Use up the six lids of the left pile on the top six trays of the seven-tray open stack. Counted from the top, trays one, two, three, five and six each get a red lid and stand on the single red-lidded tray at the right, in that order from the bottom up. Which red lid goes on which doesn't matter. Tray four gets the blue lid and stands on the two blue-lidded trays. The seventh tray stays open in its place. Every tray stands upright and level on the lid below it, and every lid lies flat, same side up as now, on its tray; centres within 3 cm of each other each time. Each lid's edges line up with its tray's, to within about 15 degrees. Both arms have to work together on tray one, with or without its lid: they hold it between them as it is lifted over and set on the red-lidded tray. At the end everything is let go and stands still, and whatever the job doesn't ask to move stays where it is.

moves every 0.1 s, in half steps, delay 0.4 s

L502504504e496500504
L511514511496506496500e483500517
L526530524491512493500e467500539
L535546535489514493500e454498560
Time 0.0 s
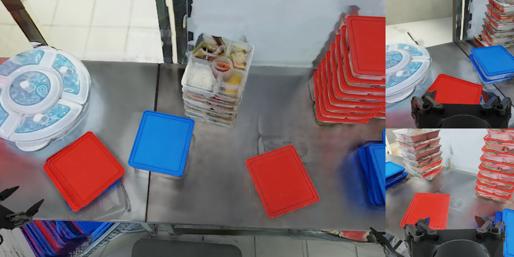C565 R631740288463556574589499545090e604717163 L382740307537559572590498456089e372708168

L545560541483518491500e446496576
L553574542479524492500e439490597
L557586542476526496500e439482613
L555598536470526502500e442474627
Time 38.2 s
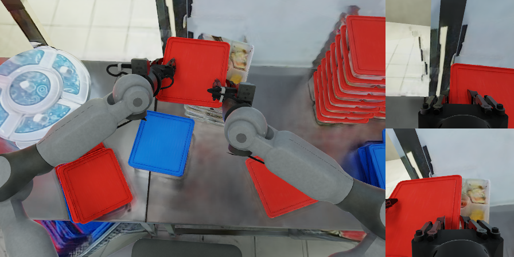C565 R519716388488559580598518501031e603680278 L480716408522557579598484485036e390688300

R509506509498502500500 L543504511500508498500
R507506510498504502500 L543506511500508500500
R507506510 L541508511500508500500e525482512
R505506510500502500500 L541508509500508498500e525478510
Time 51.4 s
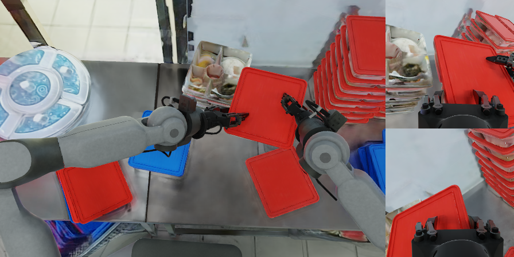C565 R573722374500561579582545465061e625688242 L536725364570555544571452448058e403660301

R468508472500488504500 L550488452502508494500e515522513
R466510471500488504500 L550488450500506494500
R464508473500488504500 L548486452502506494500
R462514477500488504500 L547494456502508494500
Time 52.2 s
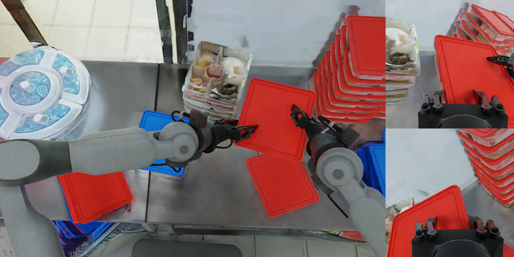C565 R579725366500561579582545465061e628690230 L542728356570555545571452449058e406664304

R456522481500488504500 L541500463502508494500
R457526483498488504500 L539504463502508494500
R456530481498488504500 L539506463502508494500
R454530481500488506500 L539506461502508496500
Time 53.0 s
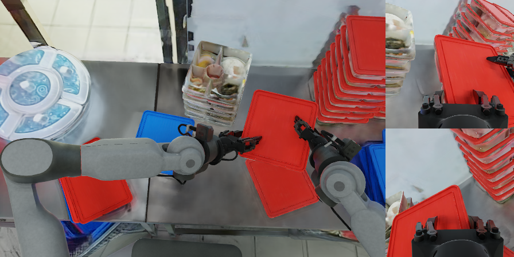C565 R583734361499561580582545466061e629690222 L547737351570555546571452450058e409671307

R454530481498488506500 L539506463502508496500e517526509
R455522483498488504500 L537500465502508494500e513528509
R453522484500488504500 L537500465502508494500
R455522485500488506500 L537500465504508494500
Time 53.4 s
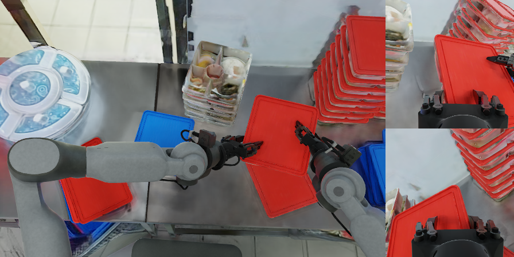C565 R585739359499560580583545466061e629690219 L548742349569556546572452450058e411673308

R454528481498488506500 L539506463502508494500
R454528481498488506500 L539506463502508494500
R453522486500488506500 L538500467502508496500
R453522486500488506500 L538500467502508496500
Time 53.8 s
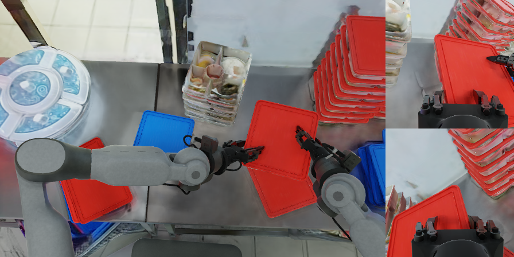C565 R587743357499560580583545467061e629690216 L550747347569556546572452450058e412677309

R455524483500488504500 L538502467502508494500e517530507
R454528481500490506500 L539506465502508494500e517536507
R455526483498490506500 L537504465502508494500
R453520486500488506500 L538496469502506494500
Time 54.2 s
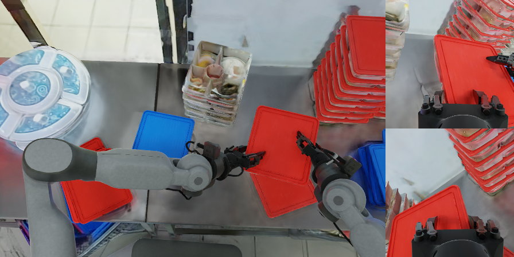C565 R588748355498561579583545467061e629690213 L552751344569556546572452450058e415680310

R453520488500488506500 L538498469504506494500
R455524483498488506500 L540502467504508494500
R455526483498488506500 L540504467502508494500e518532505
R455526485500488506500 L540504469502508494500e518536503
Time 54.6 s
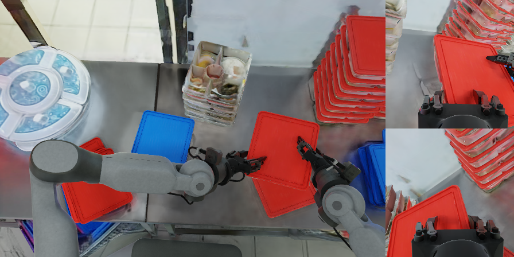C565 R590753353499561579583545467061e628690211 L553757342569556545572452450058e416685310

R453522488500490506500 L538498469502506494500
R453520488500490506500 L538496469502506494500
R455522485500488506500 L538500469504508494500
R455526483498488506500 L540504467504508494500
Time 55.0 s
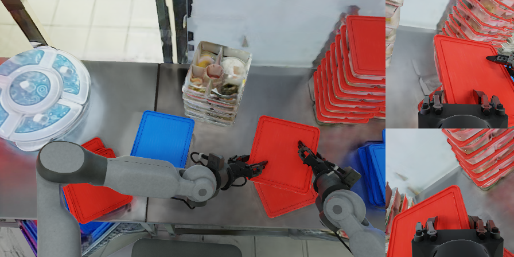C565 R592758350498561579583545467061e628689209 L555762340569556546572452450058e418689311

R457526483498490506500 L540504467502508494500e518536501
R453522488501490508500 L538498469502508494500e514536499
R453520488501488508500 L538498469502506494500
R455520489500488506500 L538498471502506494500
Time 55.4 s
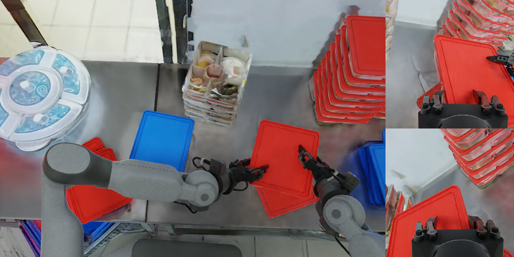C565 R593762348498561579583545468061e628689207 L556766338569556546572452450058e420694311

R455524487500490506500 L540500469502506494500
R455526487500490506500 L540502469502508494500e518534497
R453520488501488508500 L538498469502508494500e514536495
R453520488501488508500 L538496469502506494500
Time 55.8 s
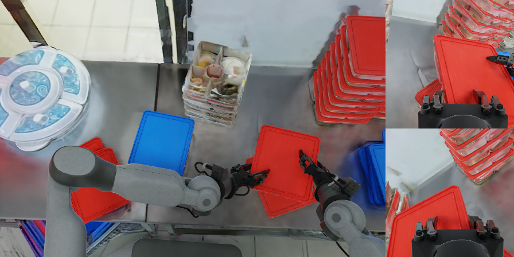C565 R595767346498561579583545468060e628688206 L558771335569556546572452450058e422699311

R455520489500490506500 L538498469504506494500
R455524487498490506500 L540502469501506492500
R455526487498488506500 L540504469502508494500e517536493
R453518490501488508500 L538496471502508494500e513536493
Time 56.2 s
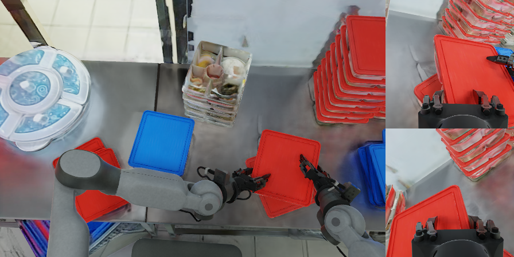C565 R596772344498561579583545468060e628688205 L560776333569556546572452450058e423705310

R451520492501490508500 L536498473502506494500
R451522494500490506500 L534500475501506492500
R450526496500490506500 L534504475502506494500
R450528496501490508500 L534506475502506494500
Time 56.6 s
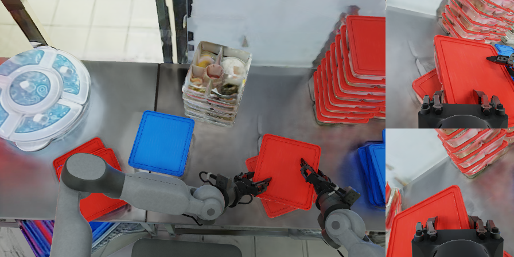C565 R598777342498561579584544468060e628688205 L561781331569556546572452450058e425710309

R450528496501490508500 L534504475502506494500e511538489
R448522498500488506500 L532500477502508494500e505540488
R442516501500488506500 L526500478500506494500
R440512503501488508500 L522500478500506494500
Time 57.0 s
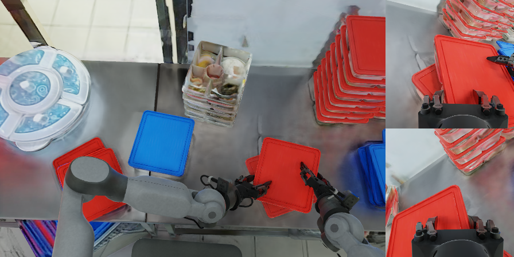C565 R599782340498561579584545468060e628688206 L562785330569556546573452451058e426714308

R440512503501488508500 L518504477500506496500
R452510502501488508518 L506504475500506496517
R462508501499488508518 L494504472500508496517e477522488
R478506502498492506512 L488502477498506498512e473522488
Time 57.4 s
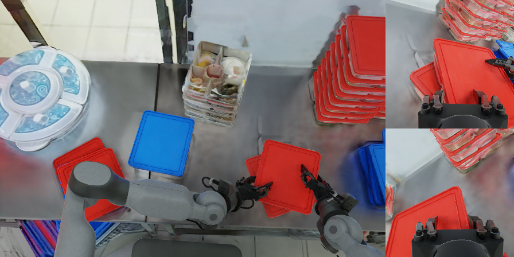C565 R601786340499561579584544468060e628688208 L564788330569555547572452450058e426720306

R510496503500498502513 L481496491498502498513
R524494498500500500511 L476492502500500500511
R520492498502500500508 L482496501500500500508
R510476499 L494476500
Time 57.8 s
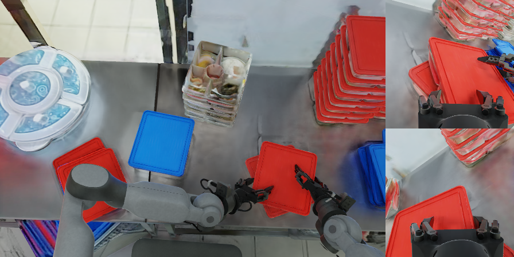C565 R597788340492561579584547472076e628688209 L563789327572553545570451448073e424722305

R506458500 L496458500
R504420504 L498422502e484482503
R502396506 L500400500e484476505
R501378508 L506382498
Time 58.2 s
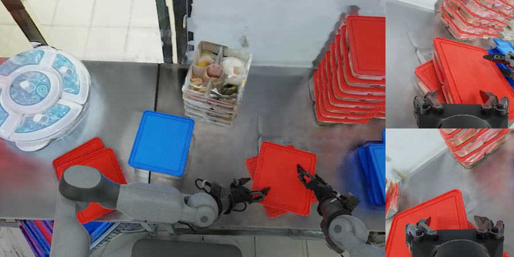C565 R600787339492561579584547472087e628688207 L559788327572554545570450448084e419722304

R500376506 L506380498
R500420506 L504426500
R501464508 L502472500
L498504498
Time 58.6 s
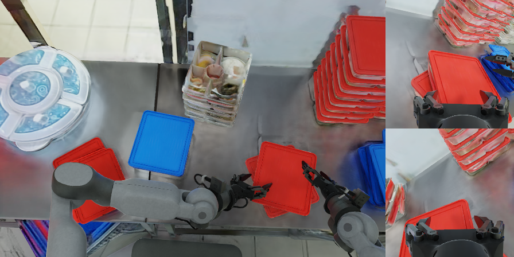C565 R600773339491562578584547472087e627686200 L558773327571554544570450449084e417718305

hold
hold
L492504503e496498500
L473508518502496504500e482496497
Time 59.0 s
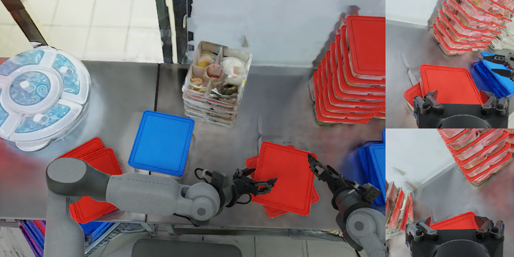C565 R600760340492561579584547472087e626686194 L559760327572553545569450448084e416712307

L443516539504490506500e461492493
L412520557505486508500e439486487
L381526569505484512500e420480478
L358526577507480513500e407476467
L333528575507476513500e396474456
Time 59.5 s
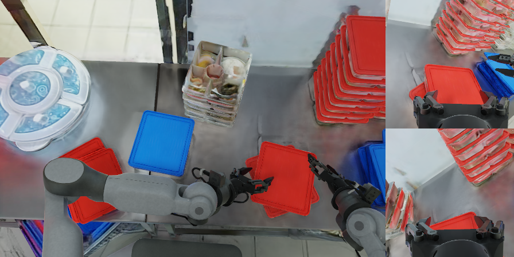C565 R600760340492561579584547473087e626686194 L555762329570554546571451449084e412712306

L313526571505472514500e389470442
L294522562505470516500e386466429
L285514549505470516500e387464414
L276512533503468516500e390464398
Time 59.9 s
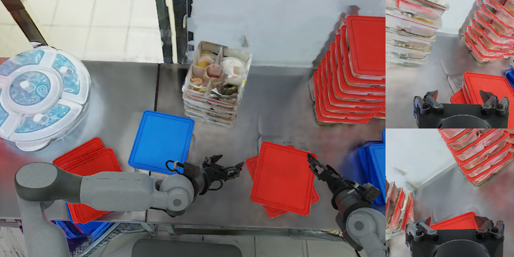C565 R600760340492561579584547473087e626686194 L529767344559557557581459458084e396708300

L275506516503466514500e399464385
L277502497503464512500e408466373
L284498479503464512500e421468364
L294494462501464510500e435470357
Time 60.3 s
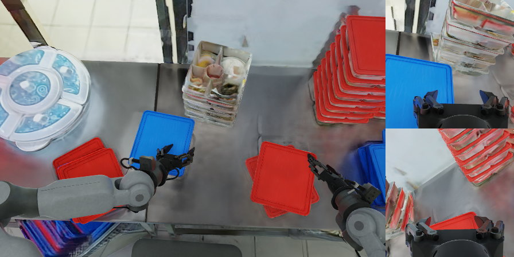C565 R600760340491561579584547473087e626686194 L485772356538561570592470476084e373701284

L313492446500466506500e451474353
L331490437500466506500e465480354
L350490429500468504500e479484361
L372490428500470502500e492486368
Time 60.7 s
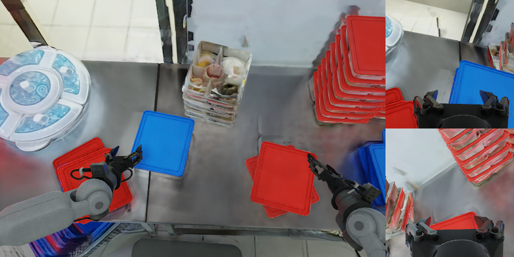C565 R600760340491561579584547473087e626686194 L439772355512562578598479501084e355694258

L390490428500472500500e501492378
L415492432502476498500e508498391
L431492441502480500500e513498409
L450494452500484500500e513498431
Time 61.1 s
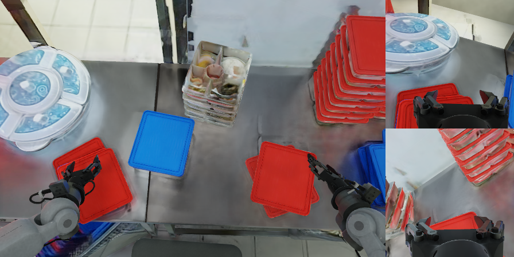C565 R600760340491561579584547473087e626686194 L404771342490562578595483525084e348690229

L465494465500488500500e512500449
L480496479500494500500e508500469
L493498492e503500488
hold
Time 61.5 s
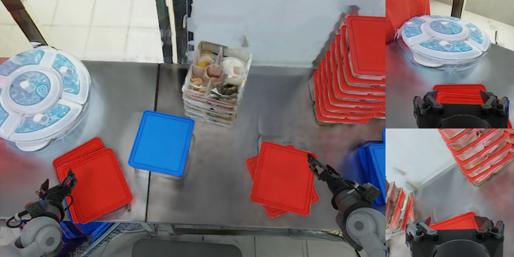C565 R600760340491561579584547473087e626686194 L386770329477561576590483541084e349689208

hold
hold
hold
R494502502e500502504
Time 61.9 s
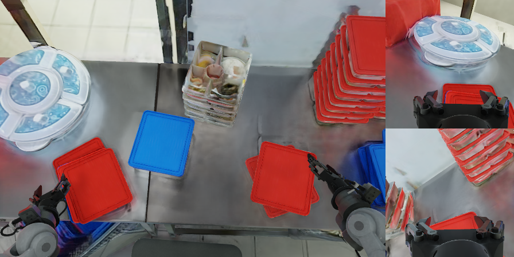C565 R600760340491561579584547473087e626686195 L382769325474562574588483545084e351689202

R479508512500496500500e506504520
R452516526500490498500e509508541
R427522538500486498500e513514563
R399528548498480498500e515518585
R376530556500476496500e512520603
R352532558502472496500e505522620
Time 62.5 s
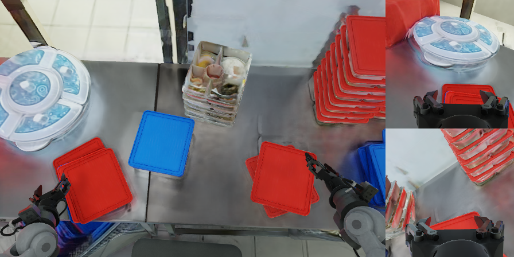C565 R597760342490560579584547474087e626687198 L382769325474562575588483544084e351689202

R327534552500468496500e496524633
R311530549502466494500e485522646
R293524542506462494500e472522655
R279526527505460492500e456520658
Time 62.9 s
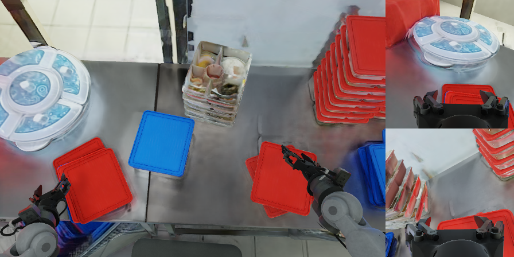C565 R577765351481561577588545486087e628690214 L382769325474562575588483544084e351689202

R272524512505460492500e440518657
R267518494507458491500e426514652
R268514478509458491500e411510645
R274510463510460493500e400506634
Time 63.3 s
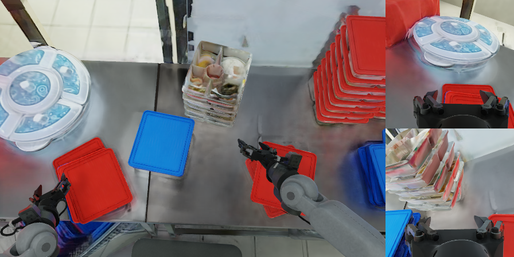C565 R541771360467560573591541508087e624694242 L382769325474562575588483544084e351689202

R283508449511460493500e393502621
R297506438511462493500e388500607
R314506428511464493500e387498591
R334502425512466495500e390496577
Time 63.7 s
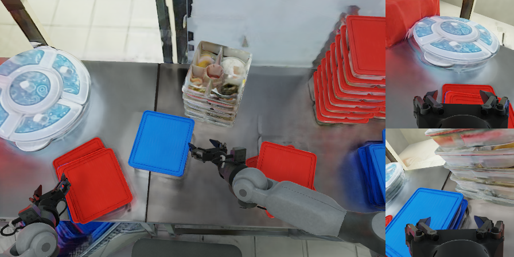C565 R497774359452558565588534534087e610697270 L382769325474562575588483544084e351689202

R356502425512470495500e398494560
R380502433510476495500e409496547
R405502439508480497500e424496534
R432502455506486500500e444496522
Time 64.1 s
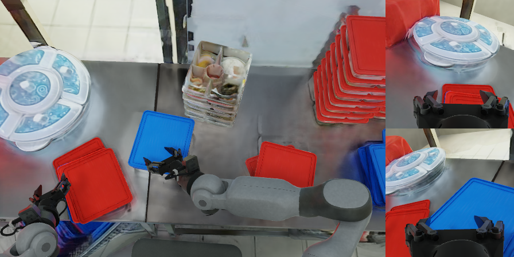C565 R459774347439556557578527557087e589697290 L382769325474562575588483544084e351689202

R462504473504492498500e467498513
R485502491e484500505
hold
hold
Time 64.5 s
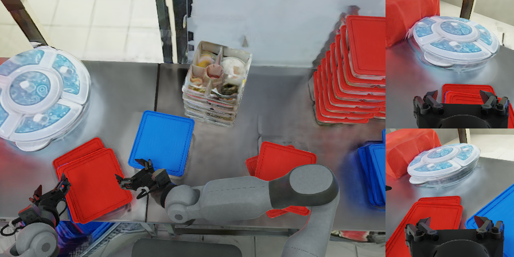C565 R438774335432554550568521570087e574696298 L382769325474562575588483544084e351689202

hold
hold
hold
hold
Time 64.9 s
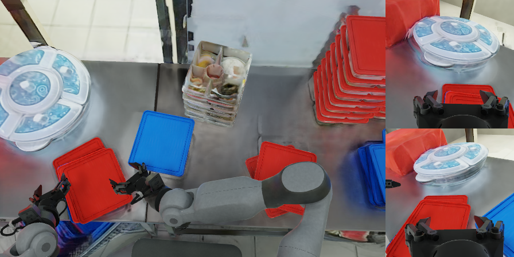C565 R434775332431554549567520572087e570696300 L382769325474562575588483544084e351689202

R500510500500500500460 L500512500500500500460
R500520500500500500460 L500524500500500500460
R500530496500498500460 L500536498500500500460
R500528496500498500472 L498532498500500500479
R502526496498500500483 L500532498498500500491
R502526496498500500492e502528496 L498532498
R502530496e502532494 L498536498
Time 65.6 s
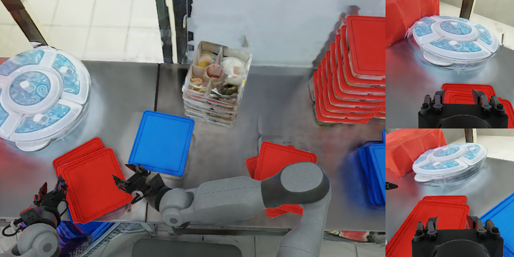C565 R434776333431553549567519572052e570697300 L382771325474561575588482544049e350689204

R502526498 L498532498
R500524498 L500530498
R500526498 L500532498
R500530496 L498536498
